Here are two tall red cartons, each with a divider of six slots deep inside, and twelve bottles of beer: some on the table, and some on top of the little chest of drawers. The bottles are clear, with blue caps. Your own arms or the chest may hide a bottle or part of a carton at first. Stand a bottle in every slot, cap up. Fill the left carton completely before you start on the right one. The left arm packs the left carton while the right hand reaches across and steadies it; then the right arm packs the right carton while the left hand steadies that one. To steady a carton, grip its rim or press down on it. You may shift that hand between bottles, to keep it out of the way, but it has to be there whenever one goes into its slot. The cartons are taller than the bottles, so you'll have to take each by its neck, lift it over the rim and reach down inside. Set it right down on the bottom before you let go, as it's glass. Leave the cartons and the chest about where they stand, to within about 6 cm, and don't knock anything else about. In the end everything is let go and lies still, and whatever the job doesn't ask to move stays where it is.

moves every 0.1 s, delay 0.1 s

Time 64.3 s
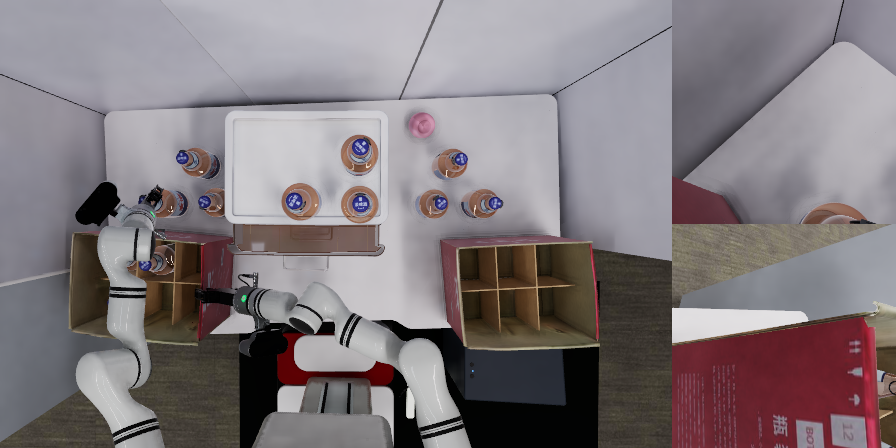C592 R418788207423564499436423504022e529720189 L383801257472593522563501577028e404717186

L495491505
L497494504
L498494504
L498494505
L497495504
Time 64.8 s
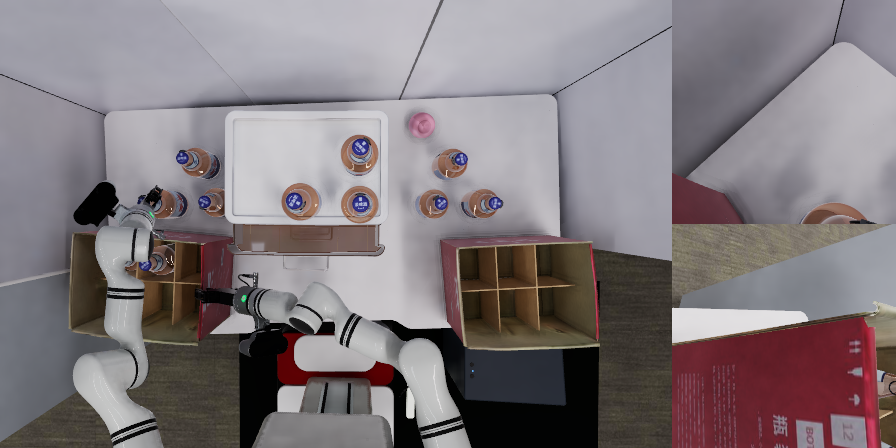C592 R418788207423564499436423504022e529720189 L383800257472593523563500577028e404716186

L498496503
L499498502
hold
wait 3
L499493502e498497500
L497477504500503499490e493488501
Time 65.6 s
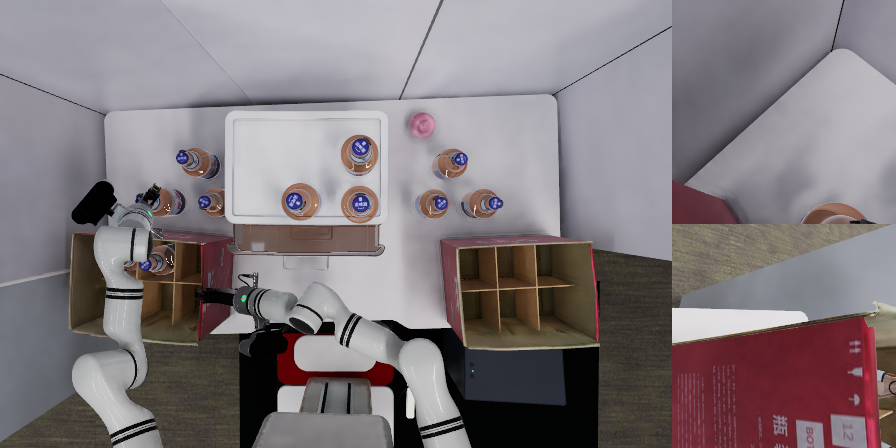C592 R418788207423564499436423504022e529720189 L382798258471593523564500577028e402713186

L496454506500507498490e486476500
L496432506500511497490e481465499
L498416504500514497490e480456496
L502406497501517497490e479451492
L506403489502521498490e478451486
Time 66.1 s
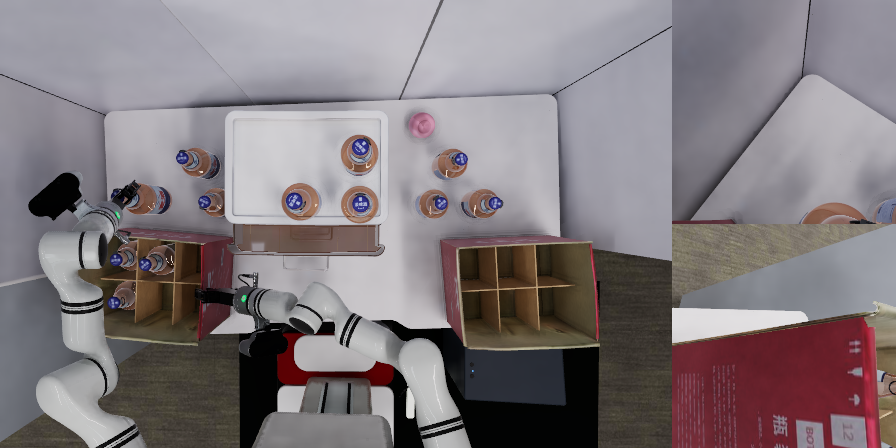C592 R418788207423564499436423504022e529720189 L381764259480594528579499561028e395698184

L508406480502523499490e480452482
L508415473501522501490e484455480
L509428472501520502490e488462480
L509446475502517502490e491473483
L506468483501510501490e494485488
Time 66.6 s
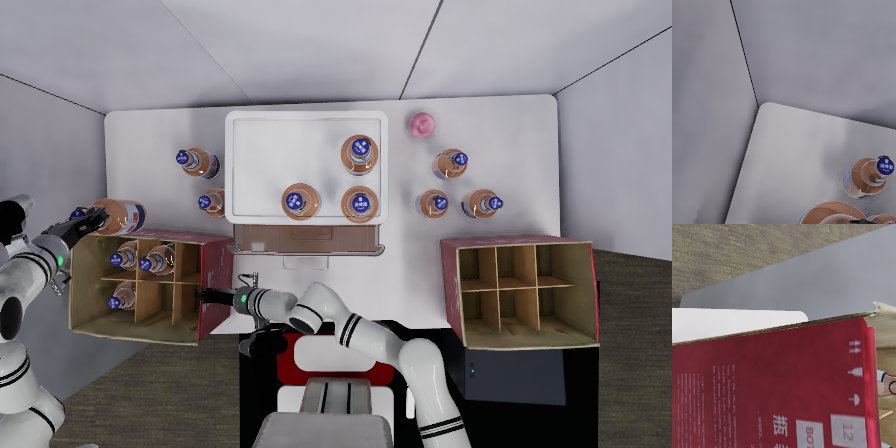C592 R418788207423564499436423504022e529720189 L384724248489593536596500527028e388679176

L503489493500504500490e498494495
L502499498
L504500500
L502500500
L502501500
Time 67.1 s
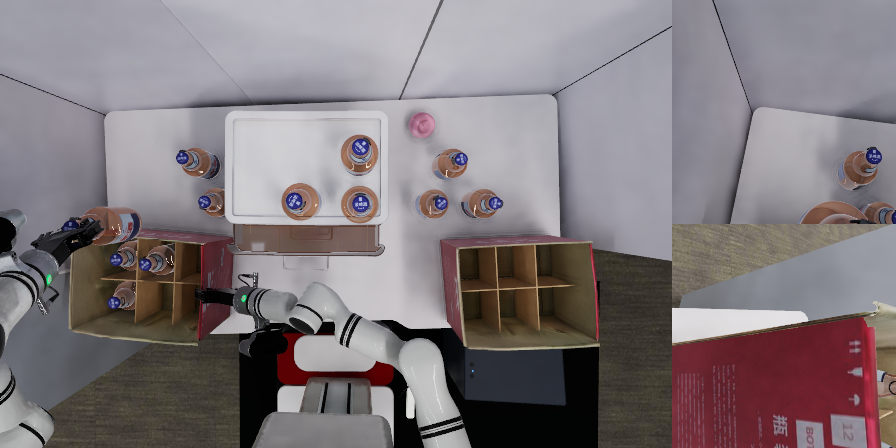C592 R418788207423564499436423504022e529720189 L385721246490593536597501524028e387676174

L502501501
hold
hold
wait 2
L503501498500502499490e498501498
L507503492499508497490e492503494
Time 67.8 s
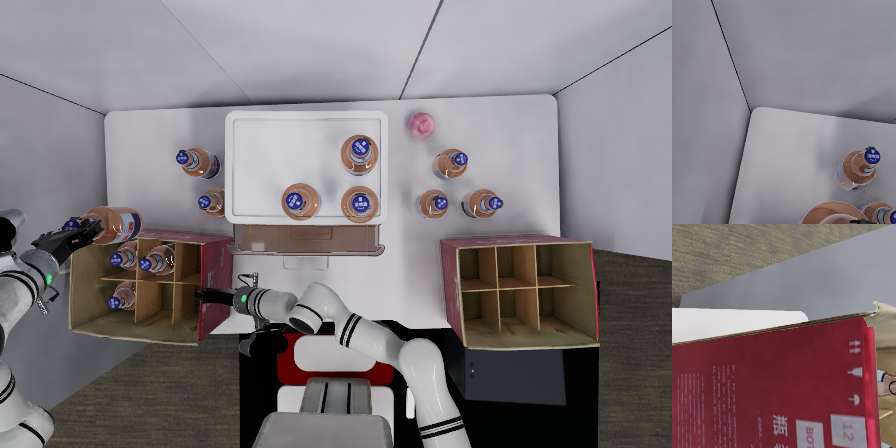C592 R418788207423564499436423504022e529720189 L385722246491593536597500523028e385676172

L512504483499516495490e484506487
L515503473499523495490e478508479
L519500463500528495490e475508473
L521497455501532496490e474506467
L522494448502535498490e476504463
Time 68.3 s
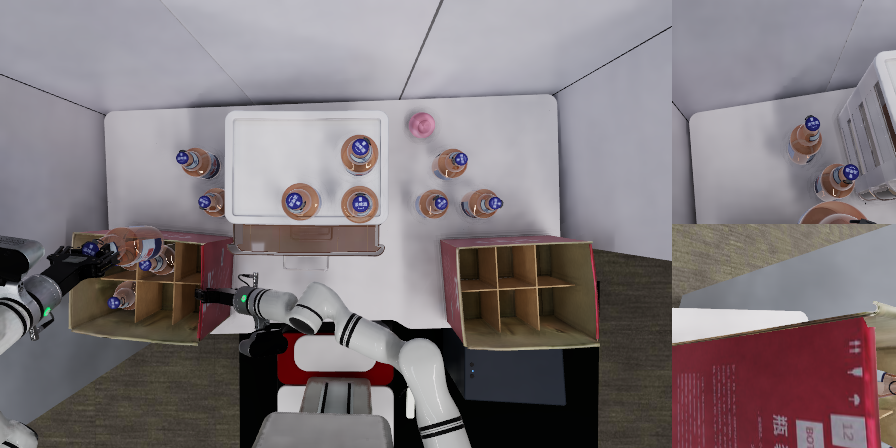C592 R418788207423564499436423504022e529720189 L395722232515592535597493477028e377679163

L521494442503535500490e479501462
L520494440503534502490e483499463
L518497442501531503490e489496467
L516499449500527504490e493494473
L513500459500521503490e496494479
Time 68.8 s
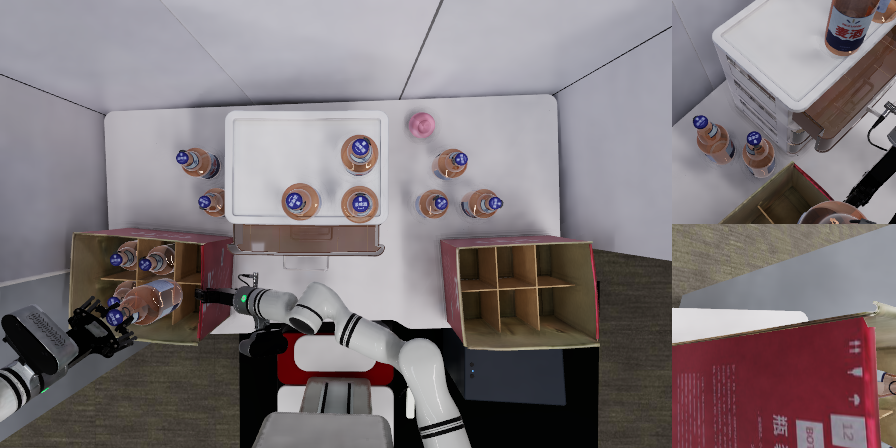C592 R418788207423564499436423504022e529720189 L406720204529592526567499426028e370679148

L507500474499512502490e498496487
L502500489499504501490e499498495
L500499497
hold
hold
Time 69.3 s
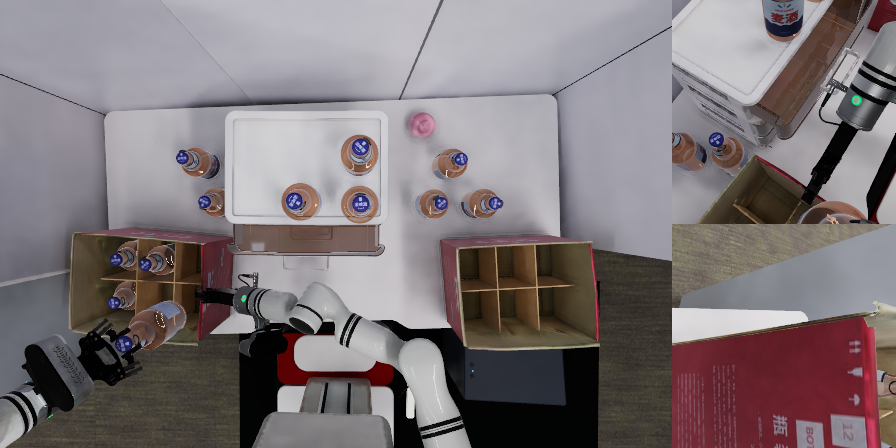C592 R418788207423564499436423504022e529720189 L408720198530593522559501419028e369677143

hold
L501501498
L502503497498500500490
L502509498
L501513500e499498491
L500515501e498500488
